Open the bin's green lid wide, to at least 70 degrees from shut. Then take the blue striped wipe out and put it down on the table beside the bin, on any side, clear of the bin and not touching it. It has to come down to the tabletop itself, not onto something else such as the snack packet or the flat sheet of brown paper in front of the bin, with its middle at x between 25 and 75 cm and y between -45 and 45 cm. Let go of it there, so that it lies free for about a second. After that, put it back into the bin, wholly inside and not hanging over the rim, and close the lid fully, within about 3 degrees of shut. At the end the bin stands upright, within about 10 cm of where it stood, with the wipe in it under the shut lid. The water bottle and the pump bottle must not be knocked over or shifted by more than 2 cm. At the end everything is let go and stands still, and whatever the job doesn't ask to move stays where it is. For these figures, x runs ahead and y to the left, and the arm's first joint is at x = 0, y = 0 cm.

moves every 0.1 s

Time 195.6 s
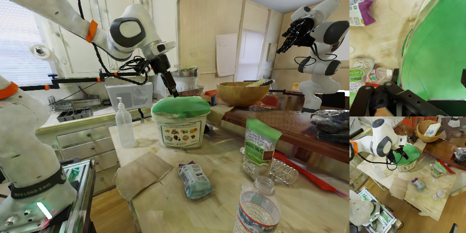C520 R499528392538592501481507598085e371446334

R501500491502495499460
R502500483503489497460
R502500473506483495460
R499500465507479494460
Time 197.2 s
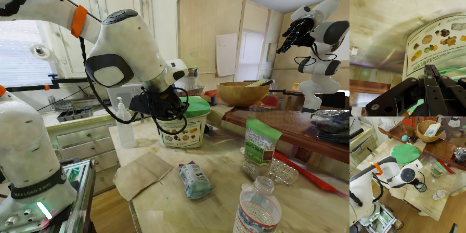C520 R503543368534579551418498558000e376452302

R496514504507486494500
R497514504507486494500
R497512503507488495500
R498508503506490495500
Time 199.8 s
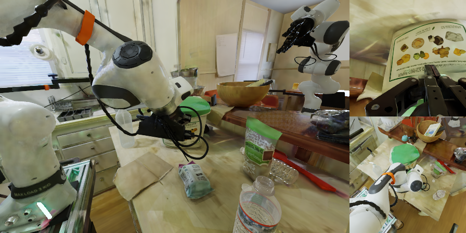C520 R501552372524570567406499535000e387460289

R503510527
R504509523498503499500
R504508519497503499500
R504504515497504500500
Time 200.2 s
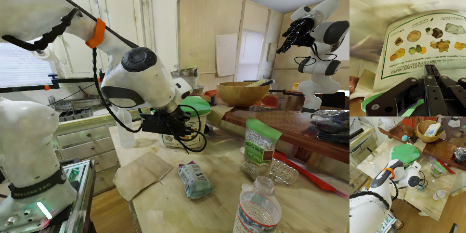C520 R502553380524570567406499534000e391459290

R504500512498504500500
R504490507498504500500
R504481504499504500500
R504473502498503500500
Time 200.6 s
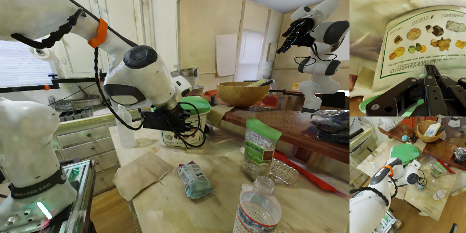C520 R502551383525570567406500535000e392458292

R502469499498502500500
R500460498496500501500
R500452497495499502500
R500443501494498502500
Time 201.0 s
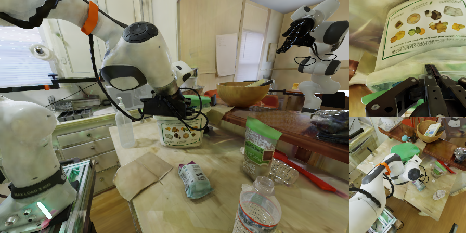C520 R503539384523571567406500533000e386457294

R500437504493497503500
R500434511492497503500
R501433517490497503500
R502436525488497503500
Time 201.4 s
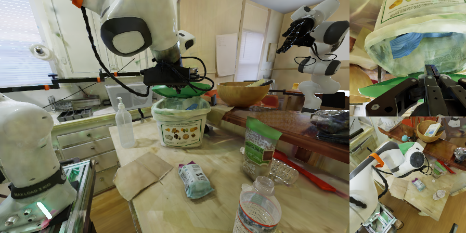C520 R502517388518573566404500526000e383455297

R504441531485497503500
R507447539483497504500
R510452546482497504500
R513458554481497503500
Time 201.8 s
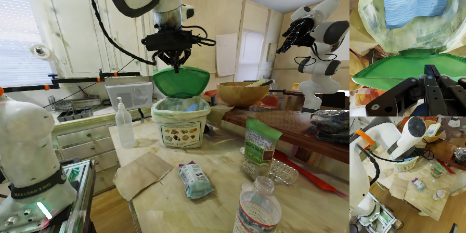C520 R501498399511580559402500519000e386451306

R515463559480498503500
R515472557481499502500
R516480555483500502500
R515486552486500502500
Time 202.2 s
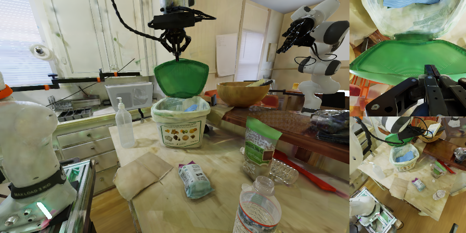C520 R503487414507587548401501513000e394447324

R514494537489501502500
R514498537490501501500
R513499539490501501500
R512499542490500501500
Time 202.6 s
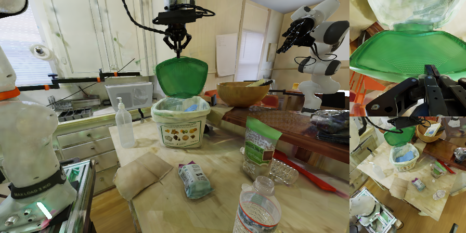C520 R504483425504591542401500511000e398447339

R512502541490500501500
R514505538490500500500
R513514517490501500500
R512521496490503501500
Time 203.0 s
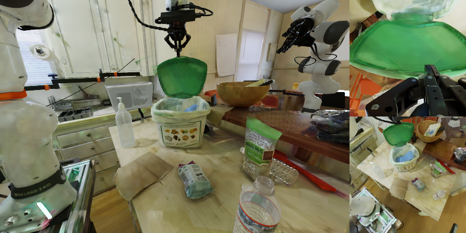C520 R504482435503593536400500509000e401450351

R509528476491505501500
R507532462491506501500
R503534458491506502500
R501540460492507503536
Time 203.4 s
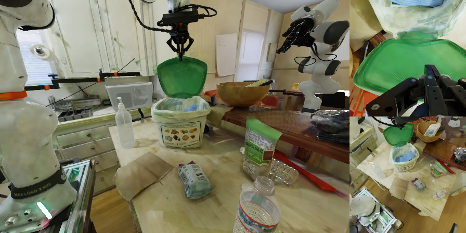C520 R507488425504596528401501511001e402450351

R502544464492507503536
R504548468492508502534
R507550473492508501525
R508549477493508501516
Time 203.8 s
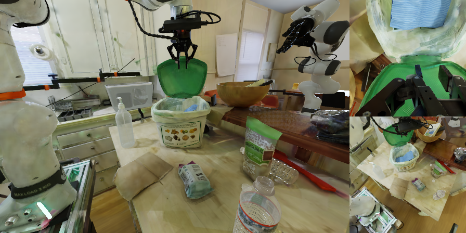C520 R509498415502598521401499515032e401449348

R508545481493507500507
R508539484494507500500
R507530489495506499500
R507527491496506499500
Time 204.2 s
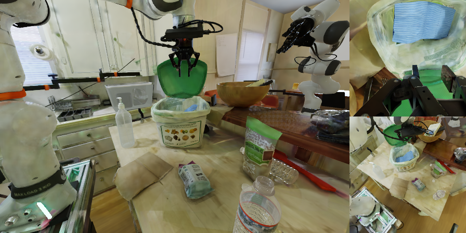C520 R510506411501599517402498518036e401449347

R508525492496506499500
R508524492496506499500
R508523492495505499500
R508523493495505499500
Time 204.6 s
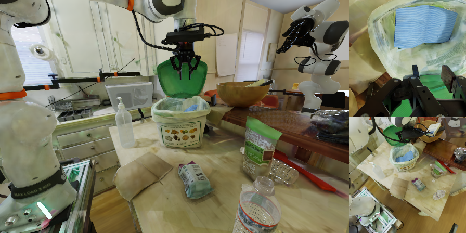C520 R511509409501599516402498519036e402449348

R508522493495505499500
R508523493496505498500
R508521493496505498500
R507519494496505498500
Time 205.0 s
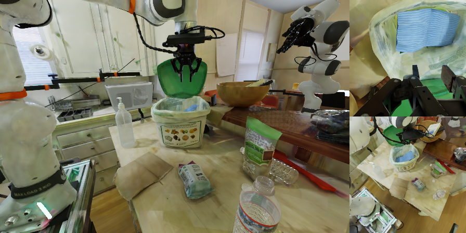C520 R512512408501599514402498520036e402449348

R505516496497504499500
R505514497497504499500
R505514498497504499500
R505514498497504499500
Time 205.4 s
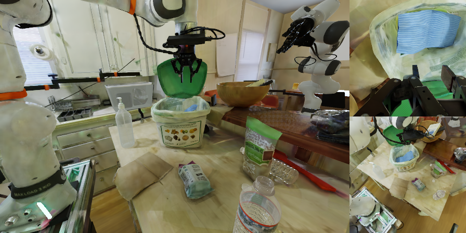C520 R512513407501599513402499521036e402449348

R504512498497504499500
R502509500498503499500
R501504501
hold
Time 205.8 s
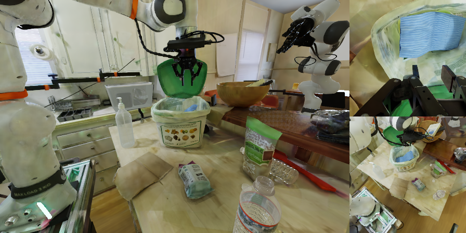C520 R513516407503599511403500524036e402449349

R499498500
R499498499
R499498499
R499498500
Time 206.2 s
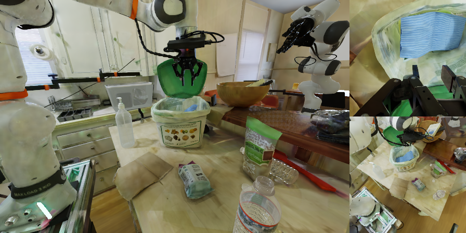C520 R514516407503599511403500524036e402449349

R498498500
R498498500
R498498500
hold
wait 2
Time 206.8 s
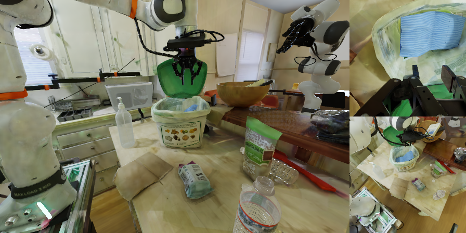C520 R513516407503599511403500524036e402449349

hold
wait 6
R504508497
R508517494498501501500
R514529489497501501500
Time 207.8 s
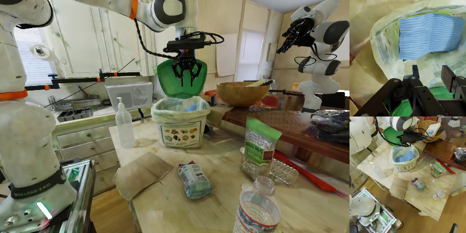C520 R513518406502599510403499525036e402449349

R521538487496502500500
R524540487496502500500
R525542489496501500500
R524541491497501501500
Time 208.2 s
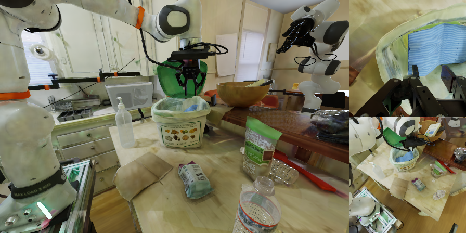C520 R517528401501600505404500528036e405451353

R520536495
R517531498
R513526501
R510523503
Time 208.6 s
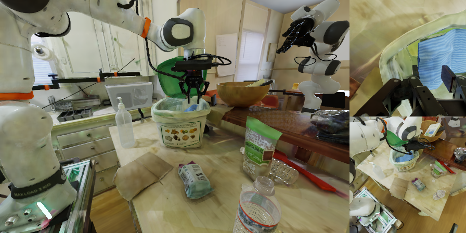C520 R520537399501600503405500530036e407453357

R509521503
R508521503
R508516502
R508511502
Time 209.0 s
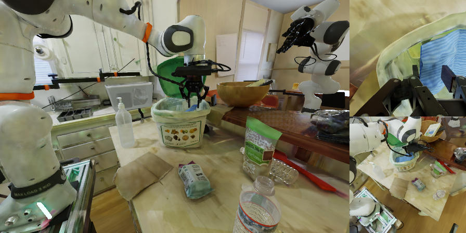C520 R520542399501600503404500530036e408453358

R508506502502498499464
R508504502502498499464
R507503501501498499466
R505502501500499500476
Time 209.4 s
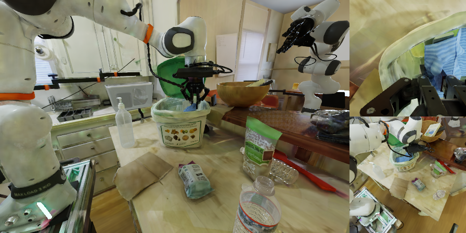C520 R521543400501600505404500528014e408454358

R503501501500499500485
R502500501500500500486
R502499501500500500486
R501499501500500500486
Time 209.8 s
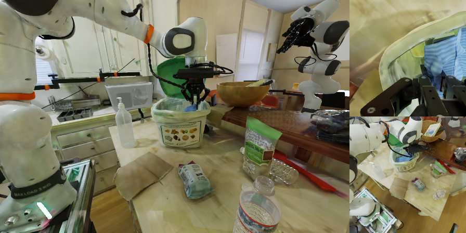C520 R522543400501600505404500528014e409454359

hold
hold
hold
hold
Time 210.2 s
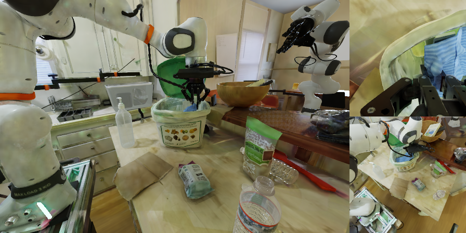C520 R522543400501600505404500528014e409454359

R498488500
R497478500
R493461503502500500490
R489447506
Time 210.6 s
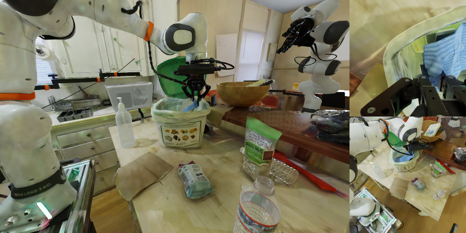C520 R523538402502600506404500527013e409454358

R485432509504501500490
R482423510504502500490
R483418508504502499490
R484417504503502499490
